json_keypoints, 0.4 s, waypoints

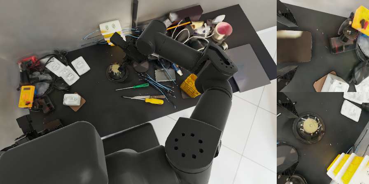R 493 -196 110, 30 23 -93, 61 -79 0, 108. L 255 313 42, 34 4 -94, 11 -99 0, 103. Camera 105 -143 887, 24 -8 -97, -31 -95 0
{"right": {"points": [457.5, -223.3, 221.0, 454.2, -145.1, 109.8, 532.6, -246.3, 109.9]}, "left": {"points": [214.8, 308.5, 154.4, 262.1, 251.5, 41.6, 248.8, 374.0, 41.5]}}

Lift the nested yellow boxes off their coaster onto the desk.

{"right": {"points": [454.6, -225.6, 231.3, 451.0, -147.3, 120.1, 529.3, -248.5, 120.0]}, "left": {"points": [209.9, 305.4, 162.0, 262.3, 248.9, 50.9, 248.9, 372.5, 51.3]}}
